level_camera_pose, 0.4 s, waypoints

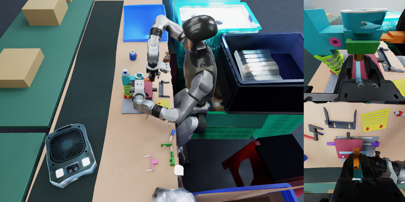R 2 791 768, -3 100 0, 0 0 -100, 14. L -65 840 763, -4 30 95, 100 4 3, 24. Camera 948, 0 79 61, 100 0 0
R500698442497600500500500400014 L484710441496530595600504503024

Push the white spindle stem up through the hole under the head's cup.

R500698442497600500500500400000 L484708441496529596600504502000
